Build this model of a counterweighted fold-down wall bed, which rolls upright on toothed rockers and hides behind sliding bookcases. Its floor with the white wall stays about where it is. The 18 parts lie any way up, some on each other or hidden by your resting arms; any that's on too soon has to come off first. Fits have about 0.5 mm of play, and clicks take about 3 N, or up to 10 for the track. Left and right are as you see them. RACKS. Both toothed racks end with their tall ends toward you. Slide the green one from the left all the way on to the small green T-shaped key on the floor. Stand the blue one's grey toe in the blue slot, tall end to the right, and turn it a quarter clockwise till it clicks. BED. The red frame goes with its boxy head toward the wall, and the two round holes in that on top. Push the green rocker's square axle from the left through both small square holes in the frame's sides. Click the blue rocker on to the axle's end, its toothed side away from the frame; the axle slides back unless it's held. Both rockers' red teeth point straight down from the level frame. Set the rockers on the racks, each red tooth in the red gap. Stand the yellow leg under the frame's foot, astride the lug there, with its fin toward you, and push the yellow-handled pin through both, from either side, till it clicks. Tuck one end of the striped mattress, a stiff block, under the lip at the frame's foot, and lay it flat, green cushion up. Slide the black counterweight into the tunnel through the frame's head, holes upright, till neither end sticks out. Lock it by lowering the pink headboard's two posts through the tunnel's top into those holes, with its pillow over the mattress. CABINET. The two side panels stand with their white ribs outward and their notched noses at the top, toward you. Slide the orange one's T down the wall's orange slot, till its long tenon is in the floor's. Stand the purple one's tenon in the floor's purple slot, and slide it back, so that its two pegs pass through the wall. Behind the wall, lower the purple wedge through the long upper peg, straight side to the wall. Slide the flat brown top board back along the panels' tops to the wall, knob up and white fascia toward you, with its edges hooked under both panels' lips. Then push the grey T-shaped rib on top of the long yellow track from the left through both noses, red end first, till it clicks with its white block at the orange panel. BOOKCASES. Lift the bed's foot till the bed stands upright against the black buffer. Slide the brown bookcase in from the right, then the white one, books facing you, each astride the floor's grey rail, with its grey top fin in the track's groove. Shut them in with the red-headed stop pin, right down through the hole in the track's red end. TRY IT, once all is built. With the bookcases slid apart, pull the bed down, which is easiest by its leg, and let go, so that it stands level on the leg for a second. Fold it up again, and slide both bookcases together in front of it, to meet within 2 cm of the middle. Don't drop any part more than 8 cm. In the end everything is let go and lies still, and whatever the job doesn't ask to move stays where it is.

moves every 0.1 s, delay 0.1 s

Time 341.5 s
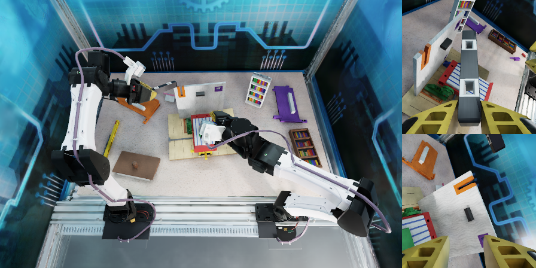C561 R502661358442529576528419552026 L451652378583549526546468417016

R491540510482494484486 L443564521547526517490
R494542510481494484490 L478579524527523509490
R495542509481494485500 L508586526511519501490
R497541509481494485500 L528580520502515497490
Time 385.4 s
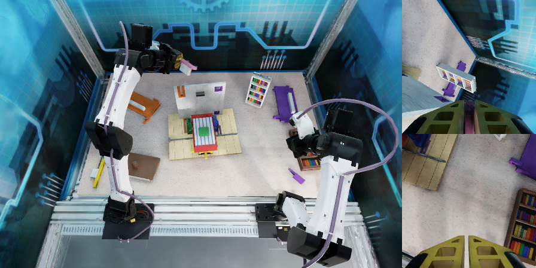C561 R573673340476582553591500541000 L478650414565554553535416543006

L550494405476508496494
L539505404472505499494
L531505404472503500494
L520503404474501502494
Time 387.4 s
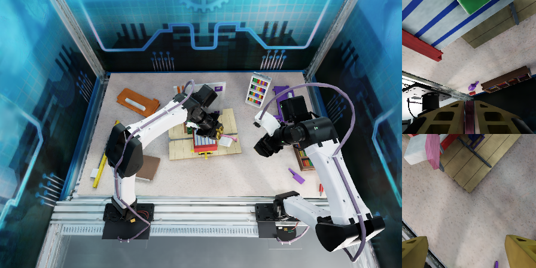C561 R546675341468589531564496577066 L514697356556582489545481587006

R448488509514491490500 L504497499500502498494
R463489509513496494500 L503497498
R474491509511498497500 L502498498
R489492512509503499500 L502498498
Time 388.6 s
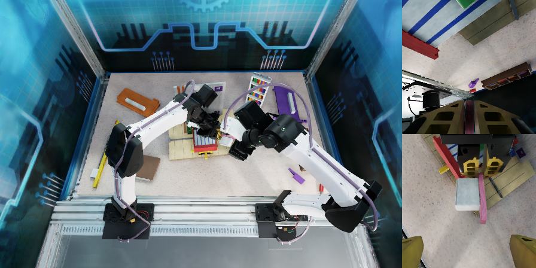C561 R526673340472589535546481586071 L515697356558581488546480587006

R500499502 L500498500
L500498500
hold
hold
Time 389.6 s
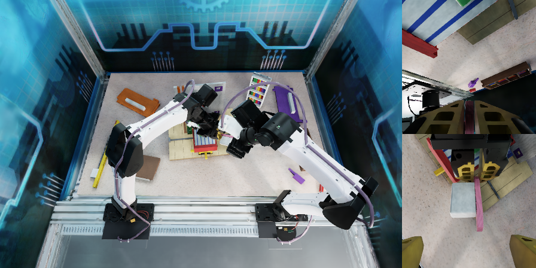C561 R525675342474590535547480586071 L515697356558581488546480587006

R494512508
R495512506
R497517505
R499520503498500497500
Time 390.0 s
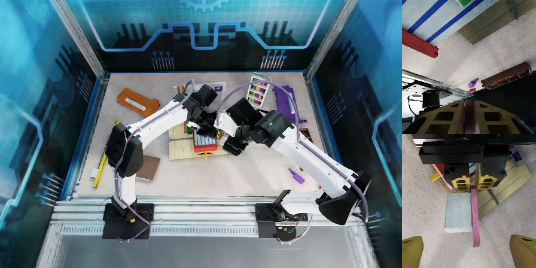C561 R522677345474589537548479585071 L515697356558581488546480587006

R500521502497500497500
R501520501498500497500
R502520500498500497500
R503520499497500497500
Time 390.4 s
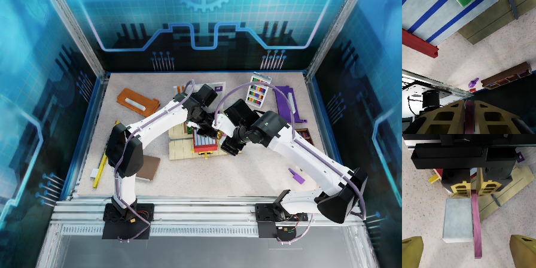C561 R521680347475590536548479585071 L515697356558581488546480587006

R503518500497500497500
R503516499497500497500
R503515498497500497500
R504513497498500497500
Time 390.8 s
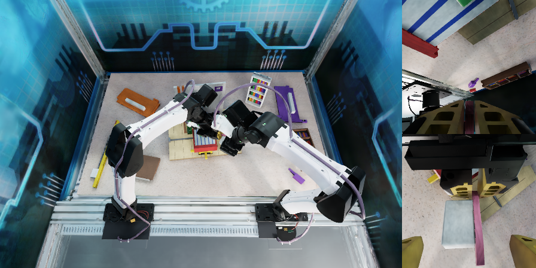C561 R521682347475590536548479585071 L515697356558581488546480587006

R504513497498500497500
R505513496497500497500
R505512497497500497500
R504510497498500498500
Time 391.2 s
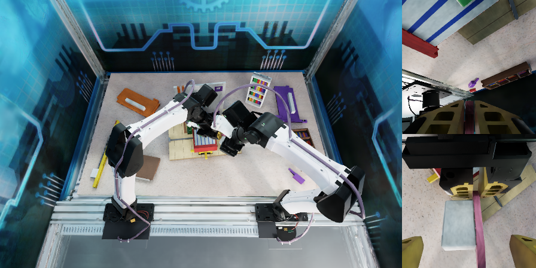C561 R521683347476590535547479586071 L515697356558581488546480587006

R503506498
R502503499
hold
hold
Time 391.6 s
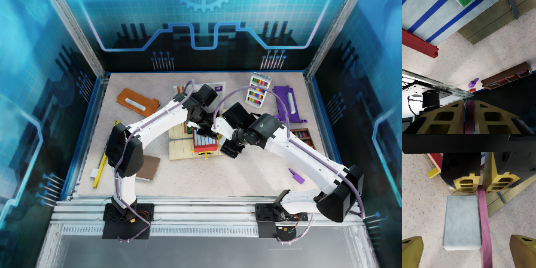C561 R522685346477591534547480586071 L515697356558581488546480587006

hold
R500499500500500500460
R500499500500500500460
R500499500500500500460
R500499500500500500461
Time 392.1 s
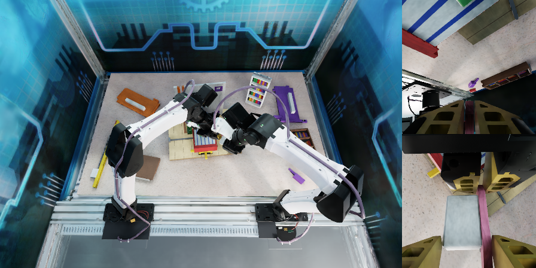C561 R522686346477591534547480586039 L515697356558581488546480587006

R500499500500500500462
R500499500500500500462
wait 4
L500500500500500500514
L500500500500500500510
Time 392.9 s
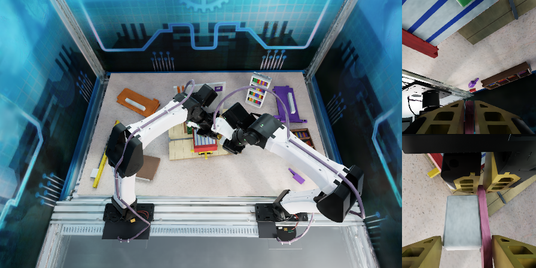C561 R522686346477591534547480586039 L515697356558581488546480587007

L500500500500500500507
hold
hold
hold
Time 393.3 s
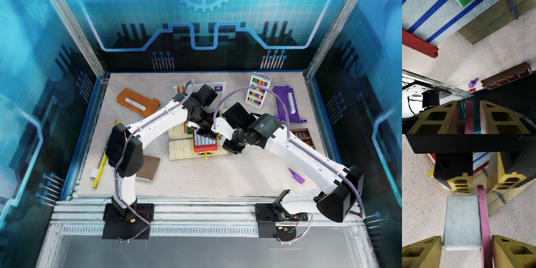C561 R522685346477591534547480586039 L515697356558581488546480587016

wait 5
L496495499
L491490499499501501500
L486483499
L482477500
L478470501500502499500
L475461501501503498500
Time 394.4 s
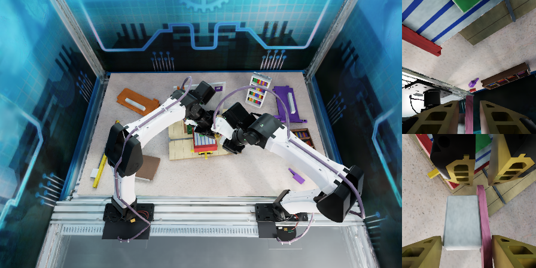C561 R522685346477591534547480586039 L512694357556582487546481587016

L466454497502509490537
L457452492503514484537
L449454484506519476540
L448456477509523470540
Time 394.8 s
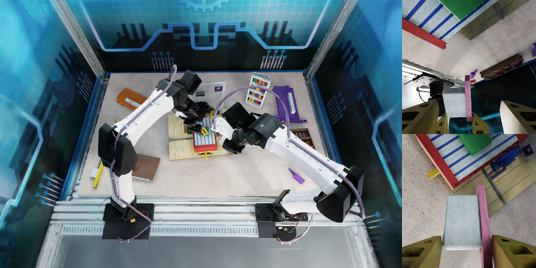C561 R522685346477591534547480586039 L501683361562577487549475584057

L455465481516524466530
L462471491524522463511
R490498505497494504490 L474484505529518467500
R480496510495487507490 L483492515532514472500
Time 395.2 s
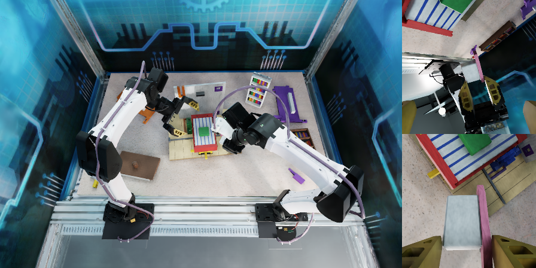C561 R522685347477591534547480586039 L484676360579559484551451571092

R470494517493482512490 L491494521533510477500
R463495518492477515490 L492496522533508480500
R460492521494475518490 L490497522532506483500
R459489524496473521490 L487498522532504484500
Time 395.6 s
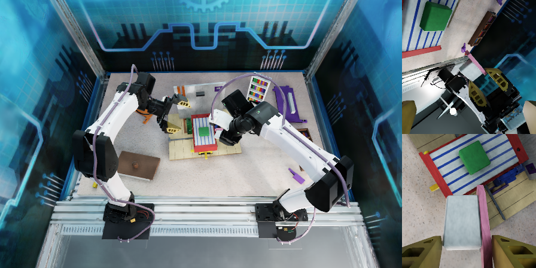C561 R516684354467591525539489591039 L479678367588547491544427553092

R460489528498473524490 L486498520531504486500
R461491531500473526490 L486498519531504487500
R463499531500475527490 L484497518534504487500
R464504531501476527490 L481499518536503487500
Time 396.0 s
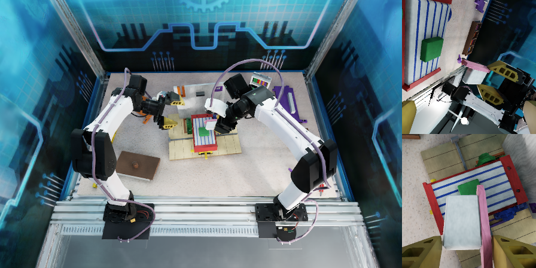C561 R509683365448585513523499597039 L474681374592539501537413533092

R467509530501478527490 L480506519535502489500
R471510531502480527490 L481508522536502490500
R476510529503482527490 L493516526530502492500
R480509527504484527490 L504526529523503494500
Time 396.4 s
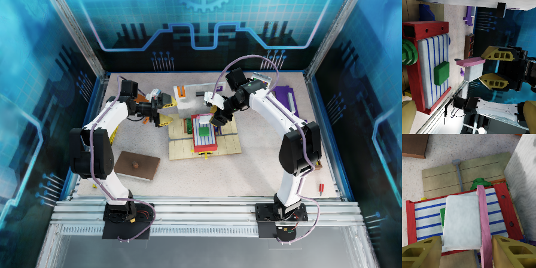C561 R503690376432573501508506600039 L467686380594531511530405509092

R484507523505485525490 L510530525514503495500
R487505521506486524490 L511528519508503496500
R490504518505489521490 L510514508506503496500
R493505516504491519490 L508504502505503497500
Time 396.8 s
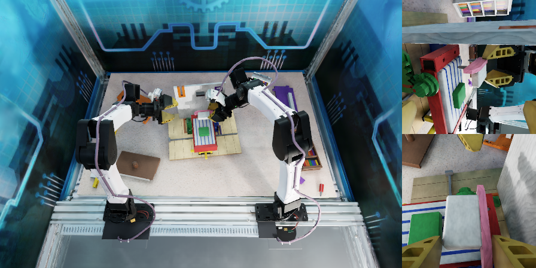C561 R502697385421561496498505600039 L467695388595528515528404499092

R493501508503493515490 L506500499504502497500
R492497503503494512490 L505501497503502497500
R491493498502494510490 L505502496502503497500
R491494497502495509490 L505502496501503498500
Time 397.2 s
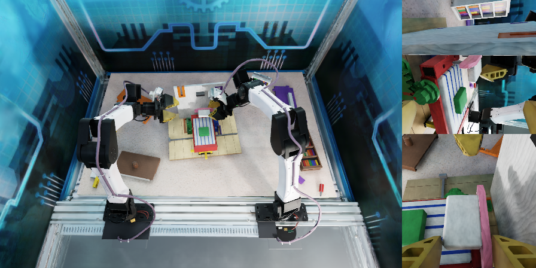C561 R502699389416555495495503600039 L468695389595527515528404496092

R492495497501495508490 L504501496501503498500
R493496497501496507490 L502502497
R494498496500496506490 L501502498
R496500497499497504490 L500503499
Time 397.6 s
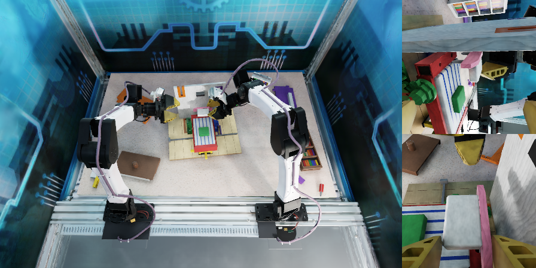C561 R501697389414551494493500600039 L469695388596525514526404494092

R497502497499498502490 L500502500
R498502498
hold
hold
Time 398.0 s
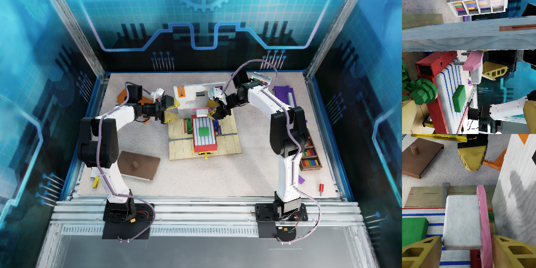C561 R500697388413549492491501600039 L469696388596525513525403494092

hold
R500503499500500497490
R500506500500500495490
R500509500501501492490
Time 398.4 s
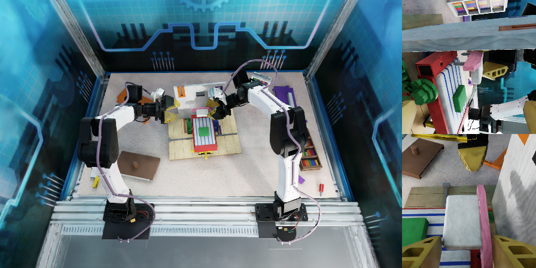C561 R500697388413548492491500600039 L469696388596525513526404494092

R500509500500501492490
R500512499499501493490
R500513498499500495490
R501513498498501496490
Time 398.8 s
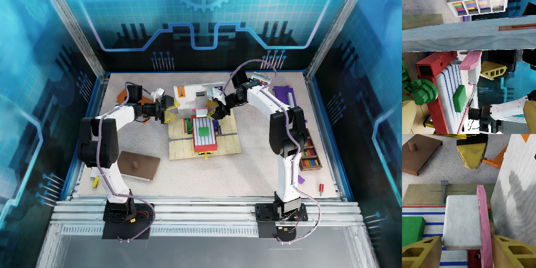C561 R500698389414550492491499600039 L469696388596525513526404494092

R501511498498501496490
R501510498498501496490
R501509498498501496490
R501509498498501496490
R501509498499501496490
R501509498499501496490
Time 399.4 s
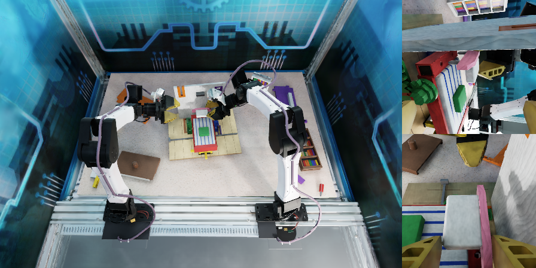C561 R500699389414551492491499600039 L469696388596525513526404494092

R501507498498500497490
R502506498
R502504498
R502501498
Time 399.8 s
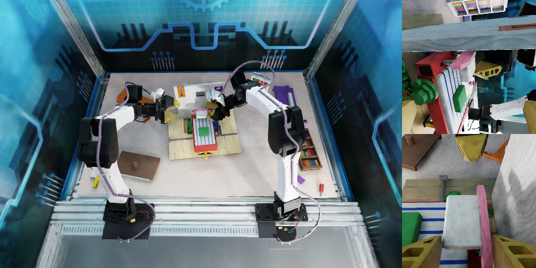C561 R500701389416553492491500600039 L469696388596525513526404494092

R501499498
R501498498
R501498498
R501498499
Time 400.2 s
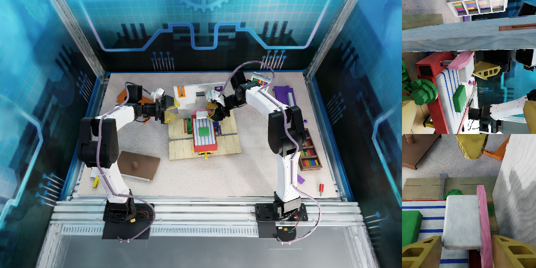C561 R500702389416553492491501600039 L469696388596525513526404494092

R500498500
R500498500
R500498501
R500498501
R500498501
R500500501
R500502501501500501490
R500505500
R500507500
R500507499
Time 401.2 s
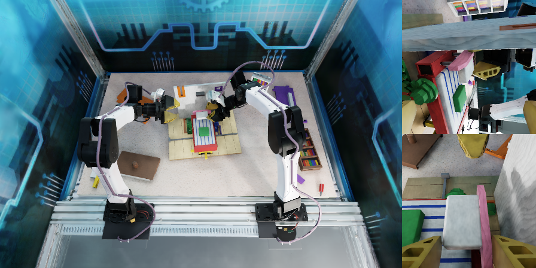C561 R500702388416554491491502600039 L469696388596525513526404494092

R499505501
R499504501
R500503501
R500503501
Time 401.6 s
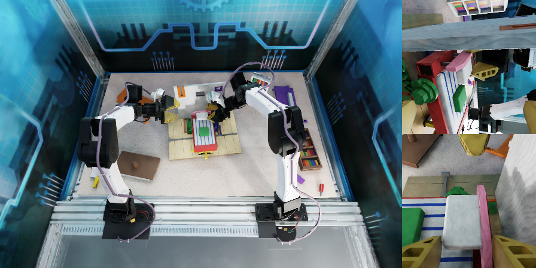C561 R500703388416554491491502600039 L469696388596525513526404494092

R500503501
R499503500
hold
hold
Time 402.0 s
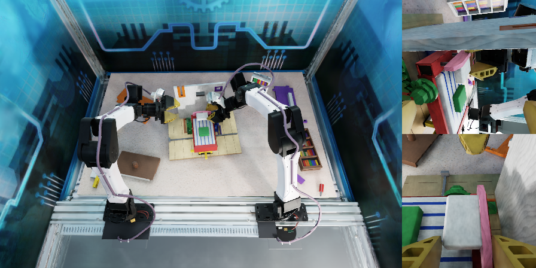C561 R500704388416554492491501600039 L469696388596525513526404494092

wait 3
R500501501
R499504501
R499507501
R499510500
R500508500
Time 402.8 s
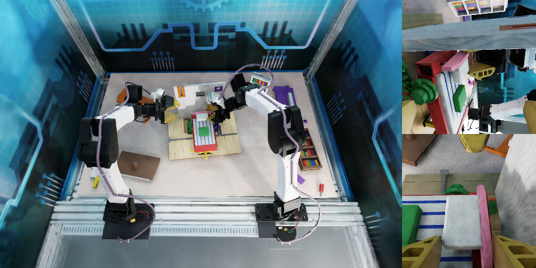C561 R500705388416553492491500600039 L469696388596525513526404494092

R500506500
R500505500
R499504500
R499504500
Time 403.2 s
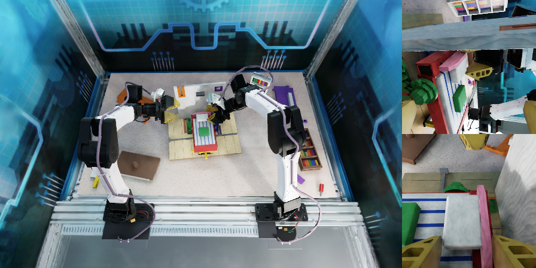C561 R500706388416553492491500600039 L469696388596525513526404494092

R500504500
R500503500
hold
hold
hold
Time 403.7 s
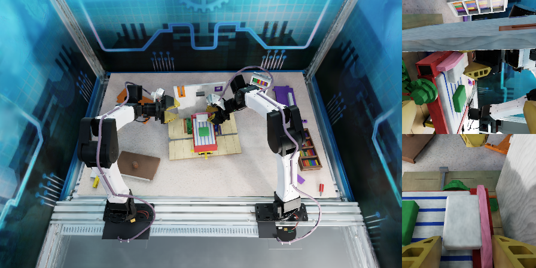C561 R500707388416553492491500600039 L469696388596525513526404494092

hold
R500499500500500500514
R500499500500500500510
R500500500500500500509
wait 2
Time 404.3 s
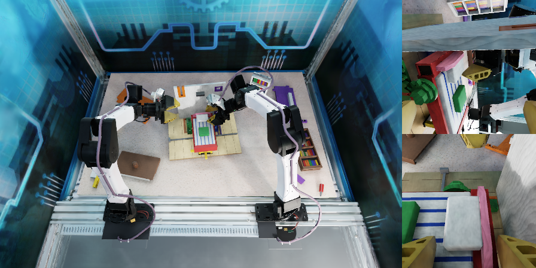C561 R500707388416553492490500600049 L469696388596525513526404494092

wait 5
R506497500 L489507503501494506483
R513493500 L479514506501488512483
R519489499 L464521506502483519465
R524484500 L452524502502479524474
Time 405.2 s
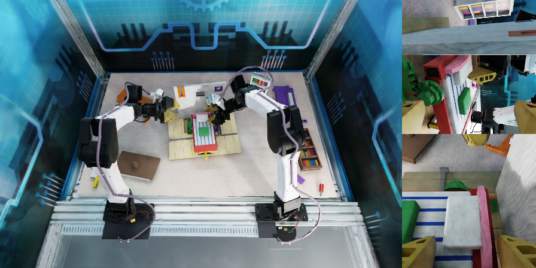C561 R501707388416553492490500600049 L468699389594530517531405496070

R527479500 L437526497502475530478
R526473499 L429527493501474535491
R525471498499500498500 L435531502495473538495
R524472495497501496500 L443535512489472539500
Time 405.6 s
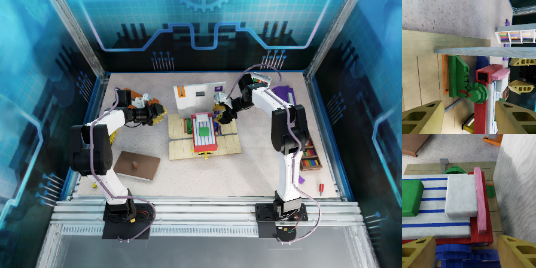C561 R509706389416554492492502600049 L450707390576553537555417508042

R525474490493504492500 L454534519485472536500
R526476485490506489500 L460527526485472533500
R531475480489509485500 L465525525487473530500
R535469476488511483500 L465525520487473529500
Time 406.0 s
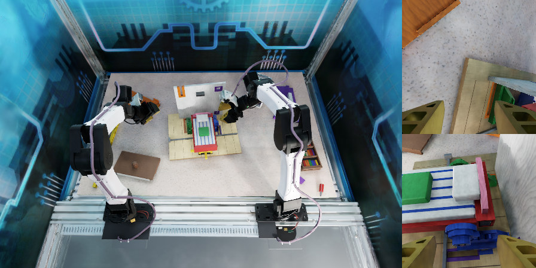C561 R515704388419558490495511599049 L438714397544578544573440533042

R550454472490519481500 L465520514489473527500
R563445467491525480500 L466514514492474526500
R575442460494531482500 L467508513495475526500
R579444455496535483500 L467505513496476526500
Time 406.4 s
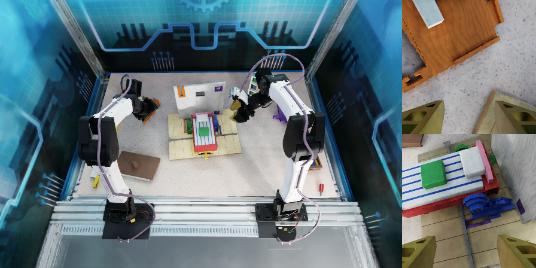C561 R529693382427569499514517598049 L432720403515589542575462554042

R574455448496537485500 L467502512498476527500
R568463445496537486500 L467499511499476527500
R564473437496541487500 L468495509502475529500
R564478431497544487500 L468491509503475530500
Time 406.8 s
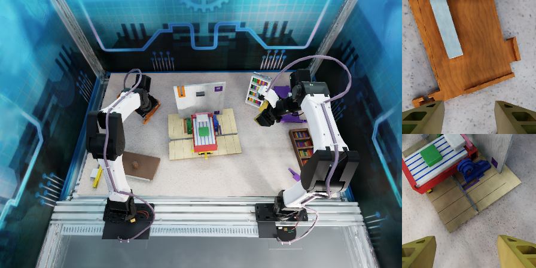C561 R551678369440576525550512586049 L427720409487590541570479568042

R557487429498545488500 L469486508506475532500
R549492431499544489500 L470481508508475533500
R534500446499534492500 L474482505507479529500
R524504459498526494500 L478483503507483524500
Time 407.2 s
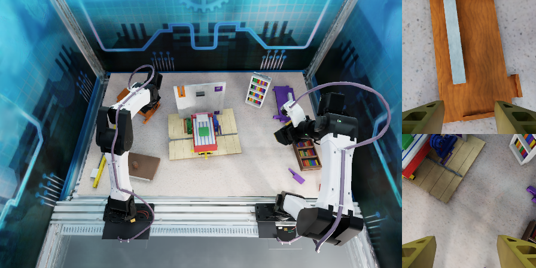C561 R568672348463580548582504558049 L424717414458581540559491580042

R515504477498516496500 L480487498504488518500
R510503486497510497500 L482491494502492513500
R507501491498507497500 L485493494501494510500
R506500492499506497500 L487495495500496508500
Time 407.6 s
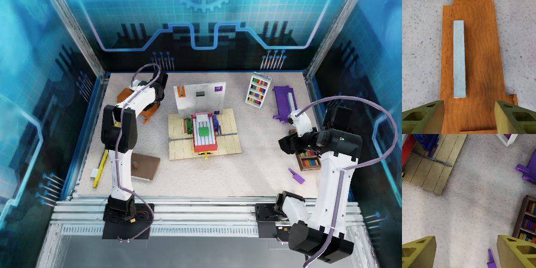C561 R571673342471580552589503546049 L421715416446574540553493585042

R506500493499505497500 L489496495500496507500
R506500493499505497500 L489496495500497507500
R505499493500504497500 L491497496500497506500
R503499495500503498500 L493498497499498505500
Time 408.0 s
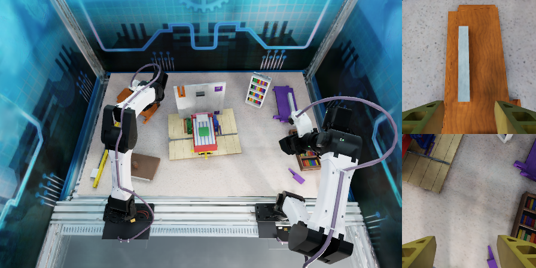C561 R572673341473581552590502543049 L420714415442572539551494586042

R502500497 L495500497499499503500
L498501498
hold
L500502500
